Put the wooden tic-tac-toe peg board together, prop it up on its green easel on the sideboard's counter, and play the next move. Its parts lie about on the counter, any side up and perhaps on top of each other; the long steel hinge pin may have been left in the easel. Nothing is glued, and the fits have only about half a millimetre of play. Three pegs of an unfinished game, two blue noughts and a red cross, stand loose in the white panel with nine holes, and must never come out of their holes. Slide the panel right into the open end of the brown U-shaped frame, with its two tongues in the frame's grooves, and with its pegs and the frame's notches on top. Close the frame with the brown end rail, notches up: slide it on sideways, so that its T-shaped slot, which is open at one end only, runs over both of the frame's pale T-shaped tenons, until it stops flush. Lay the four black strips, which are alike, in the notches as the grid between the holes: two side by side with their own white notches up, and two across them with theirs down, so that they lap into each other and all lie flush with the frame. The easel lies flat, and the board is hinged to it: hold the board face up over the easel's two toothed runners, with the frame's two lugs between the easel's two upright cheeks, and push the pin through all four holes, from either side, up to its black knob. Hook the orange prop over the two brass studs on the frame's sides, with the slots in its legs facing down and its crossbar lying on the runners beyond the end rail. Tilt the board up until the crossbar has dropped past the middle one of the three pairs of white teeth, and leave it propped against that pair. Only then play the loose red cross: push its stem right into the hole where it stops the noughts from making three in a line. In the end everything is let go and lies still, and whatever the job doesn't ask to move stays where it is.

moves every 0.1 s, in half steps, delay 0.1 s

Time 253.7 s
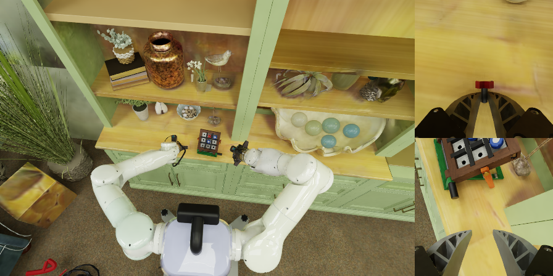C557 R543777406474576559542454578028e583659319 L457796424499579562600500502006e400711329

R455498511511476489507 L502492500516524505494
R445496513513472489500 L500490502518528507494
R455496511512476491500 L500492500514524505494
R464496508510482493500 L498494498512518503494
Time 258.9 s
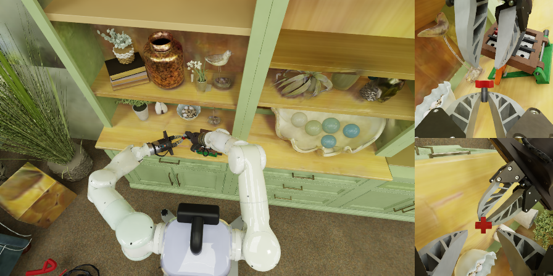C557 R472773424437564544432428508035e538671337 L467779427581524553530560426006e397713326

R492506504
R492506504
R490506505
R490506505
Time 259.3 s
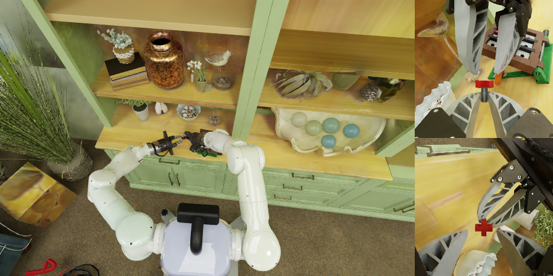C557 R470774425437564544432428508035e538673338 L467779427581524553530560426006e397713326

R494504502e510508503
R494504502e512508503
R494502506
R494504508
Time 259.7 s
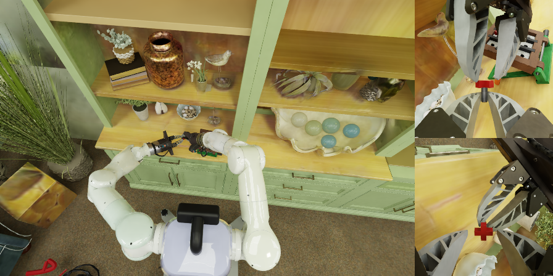C557 R469775425437564544432427508035e538675338 L467779427581524553530560426006e397713326

R494504506
R496504502
hold
R498500500500500500466
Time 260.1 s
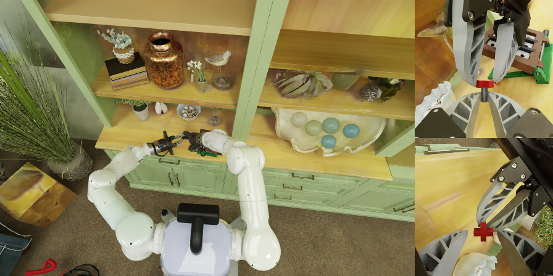C557 R469776426437564544432427508035e538676338 L467779427581524553530560426006e397713326

R498500500500500500466
R500500500500500500479
R500500502500500500479
R500500502500500500479
hold
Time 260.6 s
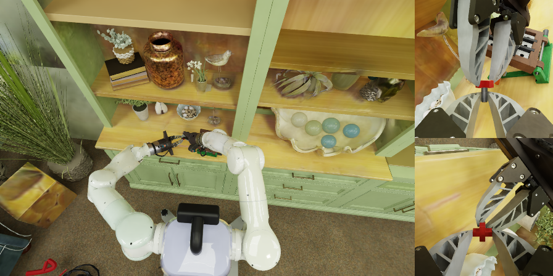C557 R468776426437564544432427508022e538676338 L467779427581525553530560426006e397713326

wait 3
L500500500500500498514
L500500500500500498514
L502500500500500500511
hold
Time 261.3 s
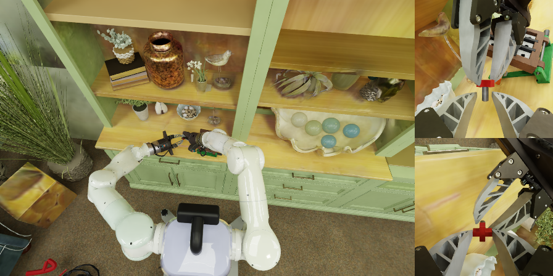C557 R468776426437564544432427508022e538676339 L467779427581524553531560426019e397714326

hold
hold
hold
L485496491
L473492482
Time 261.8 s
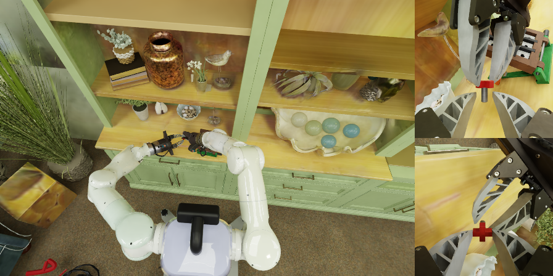C557 R468776426437564544432427508022e538676339 L467779427582524553531560426019e396713324

L456490475
L452490469
L467496480
L486500493
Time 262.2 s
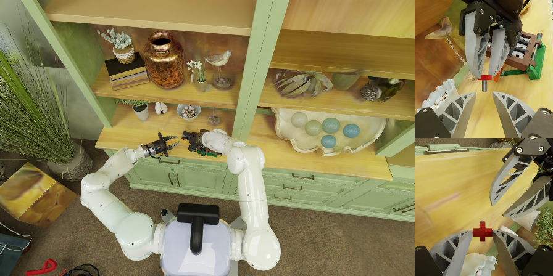C557 R468776426437564544432427508022e538676338 L459777422581524553531560426019e392711321

R504500498498512504490
R510502495496522506490
R511502487493528510490
R513500489491532513490
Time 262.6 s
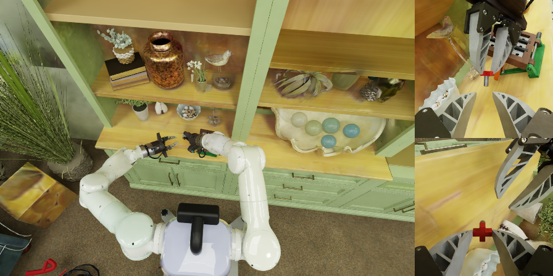C557 R470776426441562551437425518022e539674338 L459777422581524553531560426019e391711320

R511502487491532513490 Le495510490
R509500489493528510490 Le495510490
R507500490493524510490
R508500492494522508490
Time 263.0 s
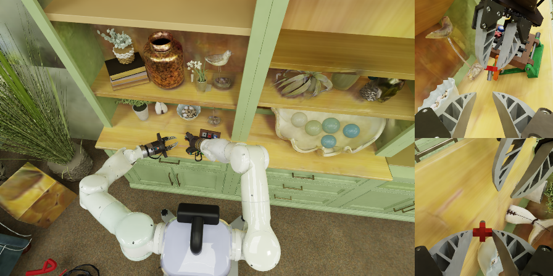C557 R473777425448561560448422535022e541672337 L459777422581524553530560426019e391712319

R507500490495526510490
R509500489493530512490
R507500490493524510490
R506500492494520508490
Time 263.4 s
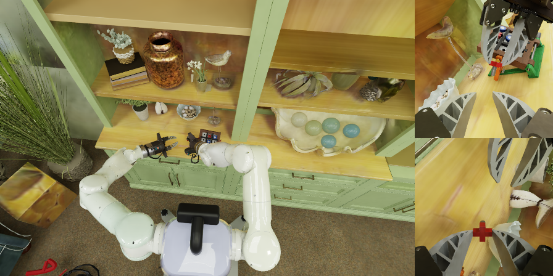C557 R476777423456560567462420547022e543672337 L459777422581524553531560426019e391712319

R508502492495524510490
R509504489493530512490
R507504488493526510490
R503502490494522508490
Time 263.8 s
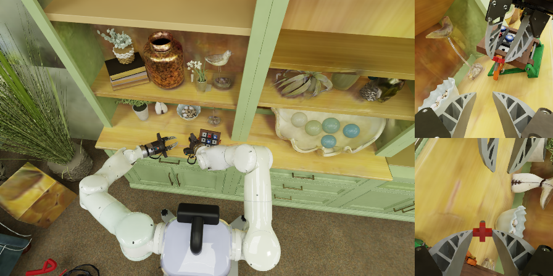C557 R479777422465560572477420556022e545673338 L459777422581524553531560426019e391713319

R508502492495524510490 Le498510492
R507502490493526512490 Le498510492
R509502489493526510490
R507502490493526510490
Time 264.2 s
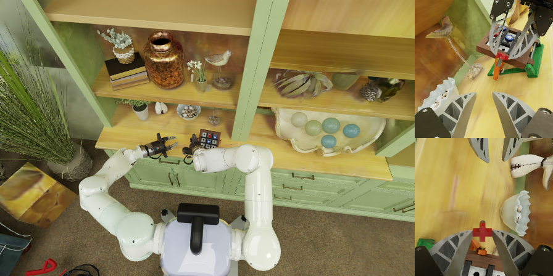C557 R481778421475561575493422562022e546675339 L459777422581524553530560426019e391713318

R505502490493524510490
R506502492495522510490
R508502492495526510490
R512504491493530512490
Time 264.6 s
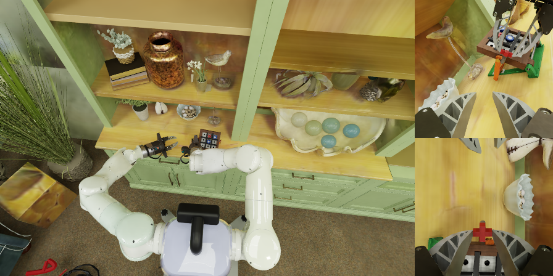C557 R484778419485563576510424565022e547677339 L459777422581524553531560426019e391713318

R506500494493524510490
R506500496494520508490
R508498496495526510490
R512502491493530512490
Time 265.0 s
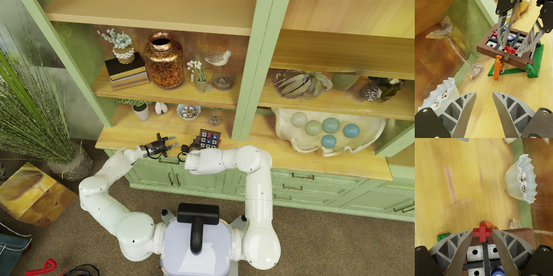C557 R487779418495566575527428564022e547681340 L459777422581524553531560426019e391714318

R508500494495526510490
R508502494494524508490 Le498510492
R506502494495524510490 Le498510492
R506500494495526512490
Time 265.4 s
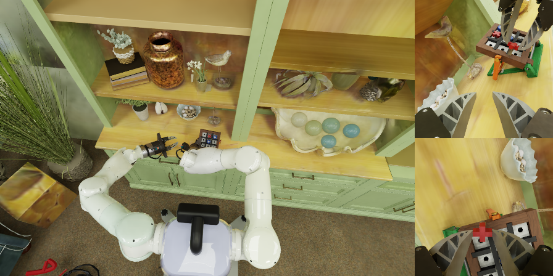C557 R489779417505569572544433560022e546684341 L459777422581524553531560426019e390714318

R508500494495528510490
R506500494495526510490
R504502494495524510490
R506500496497522510490
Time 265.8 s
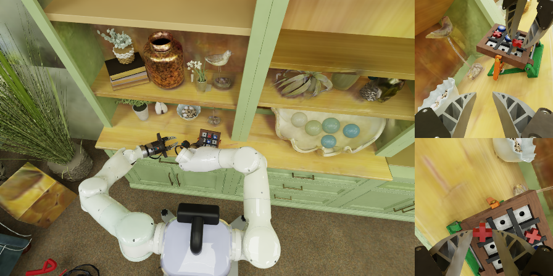C557 R492780415514572568559439553022e544686341 L459777422581524553531560426019e390715318

R508500494495528512490
R512502491493534512490
R510500493493532512490
R508502494495530512490
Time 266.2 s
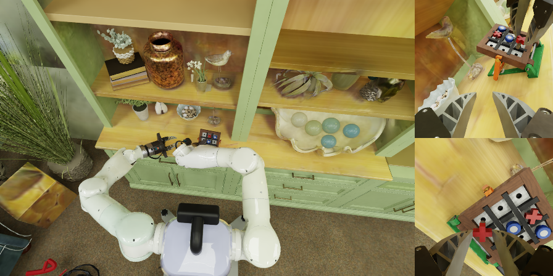C557 R495780413522577560574446541022e542688341 L459777422581524553531560426019e390715317

R506506502496520508490
R501514510498510504490
R500510508
R498504500
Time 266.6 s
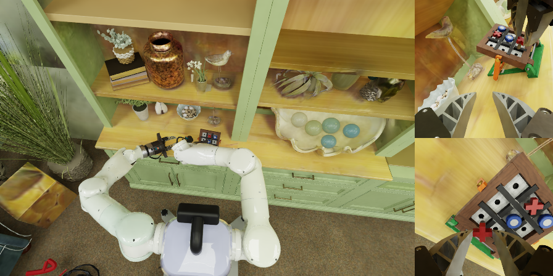C557 R496782415525578557579450534022e541690342 L459777422581524553531560426019e390715317

hold
hold
R498502502
R498506504498500502490
R500508506
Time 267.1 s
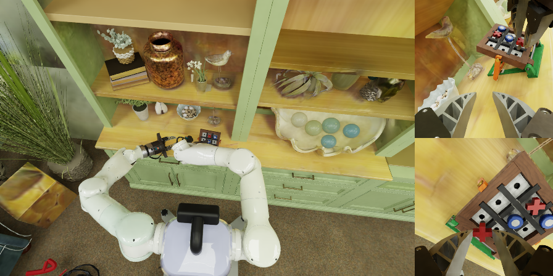C557 R496782415525579557580450534022e540691342 L459777422581524553531560426019e390715317

R502506506498500500490
R502506506
R498506508496500500490
R498506506
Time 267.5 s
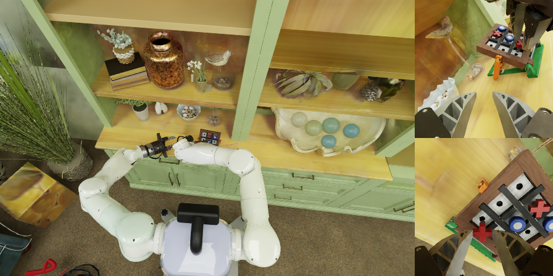C557 R496784416525580555580451536022e540692342 L459777422581524553531560426019e390715317

R500504506
R498504504
R500504502
R500502502
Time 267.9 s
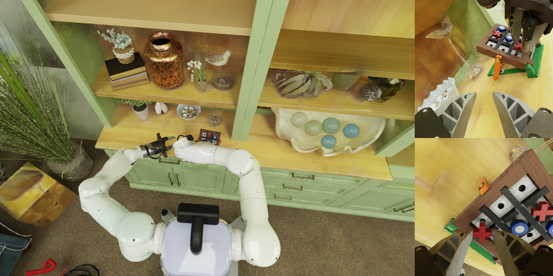C557 R496784417525580555580451535022e539692342 L459777422581524553531560426019e390715317

hold
R500502502
hold
R500502502
hold
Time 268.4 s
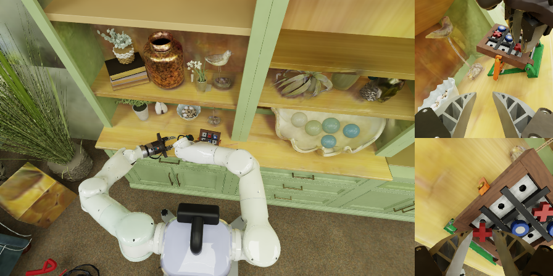C557 R496785417524580555580451536022e539693342 L459777422581524553531560426019e390715317

R500502502
hold
R500502502
hold
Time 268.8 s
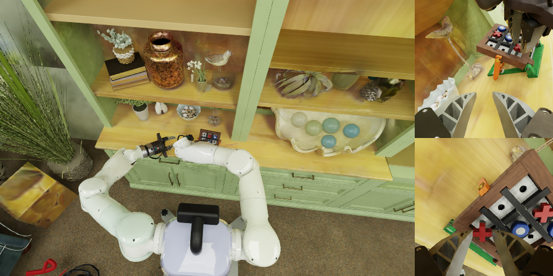C557 R496785418524580555580451536022e539693342 L459777422581524553531560426019e390715317

R500502500
R500502500
R500502502
R500504502e490496499
Re492494498
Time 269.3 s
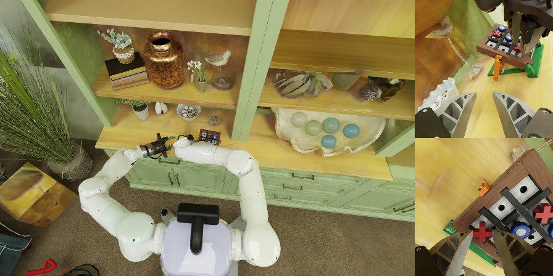C557 R496785418525580555580451536022e539693342 L459777422581524553531560426019e390715317

hold
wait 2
R500502500
R500504502
R500506504
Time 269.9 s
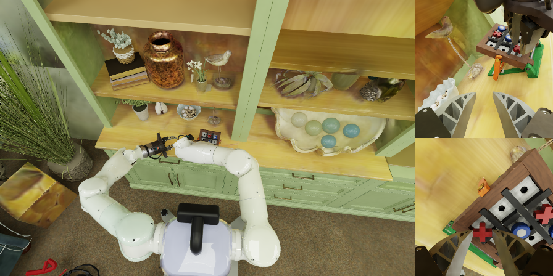C557 R496786418524580555580451535022e538692341 L459777422581524553531560426019e390715317

R500506506
R500504504
hold
R500502500500500498514
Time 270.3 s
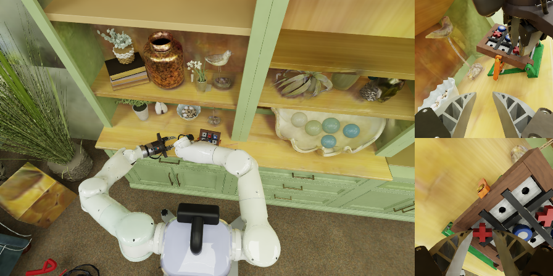C557 R496786419525580555580451535022e538693341 L459777422581524553531560426019e390715317

R500502500500500498509
R500500500500500500506
hold
hold
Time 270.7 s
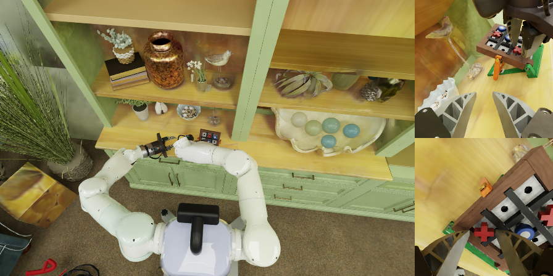C557 R496787419525580554580451536030e537693341 L459777422581524553531560426019e390715317

hold
R498490492
R495480484
R493480484
R493480486
R493478484
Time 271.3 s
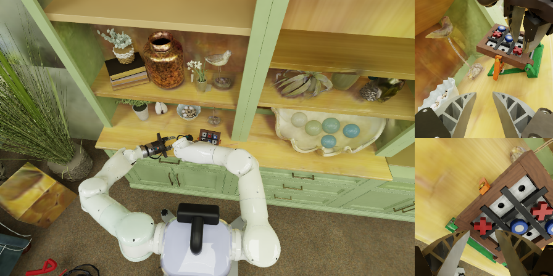C557 R495783416525580554580451536030e538690341 L459777422581524553531560426019e390715317

R493476482
R493480484
R498490492
R500496498
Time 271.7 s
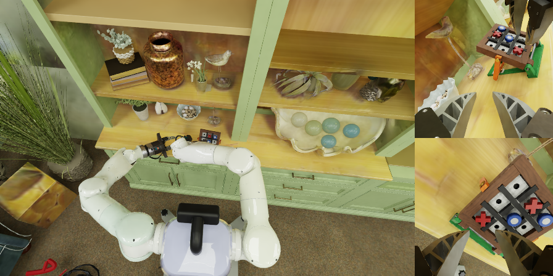C557 R494779413525580555580451536030e540688341 L459777422581524553531560426019e390715317

hold
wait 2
R513496481
R528492464
R532492460
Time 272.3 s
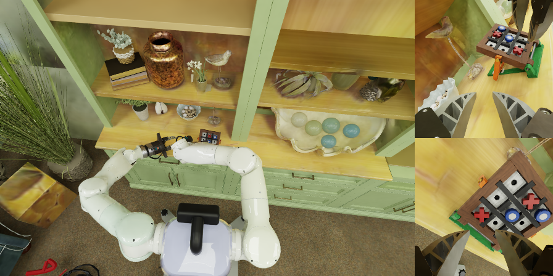C557 R497778410525580555580451535030e543685341 L459777422581524553531560426019e390715317

R528492462
R530492460e528464492
R534492458e527458490
R525494474
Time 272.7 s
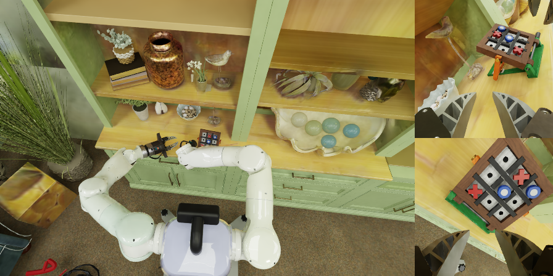C557 R503777402525580555580451535030e549681340 L459777422581524553531560426019e390715317

R510500491
hold
hold
hold
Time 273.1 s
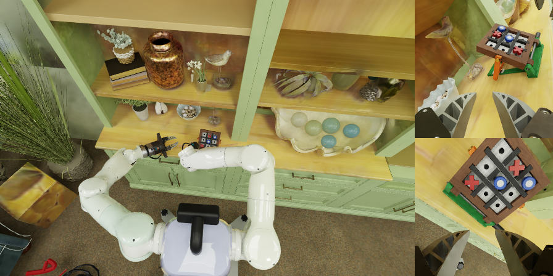C557 R504777401525580555580451536030e550678340 L459777422581524553531560426019e390715317

hold
hold
hold
hold
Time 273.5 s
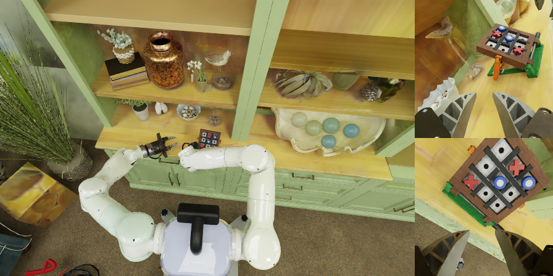C557 R504777401525580555580451535030e550678340 L459777422581524553531560426019e390715317

hold
hold
hold
hold
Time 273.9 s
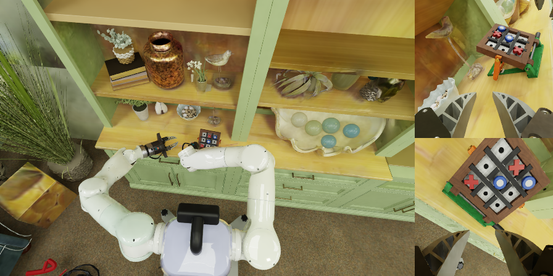C557 R504777401525580555580451535030e550678340 L459777422581524553531560426019e390715317

hold
hold
hold
hold
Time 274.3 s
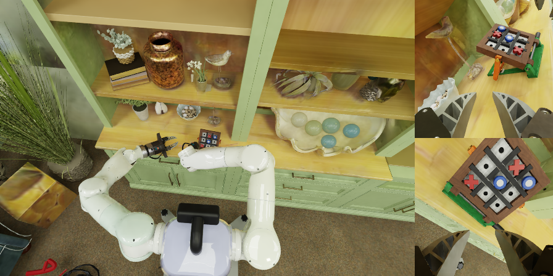C557 R504777401525580555580451535030e550678340 L459777422581524553531560426019e390715317

done
